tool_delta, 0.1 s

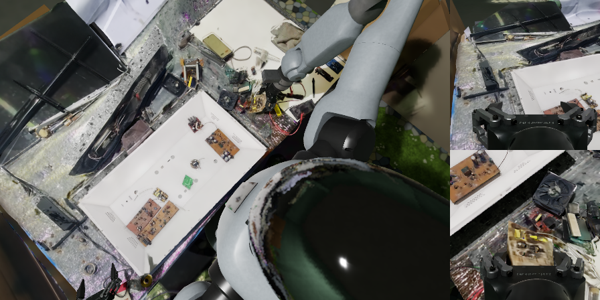R 159 995 442, -26 96 -3, -12 0 99, 82. L -415 853 -209, -38 60 70, 88 -1 48, 102. Camera 1076, 0 97 22, 100 0 0

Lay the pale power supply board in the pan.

R501498500501500500491
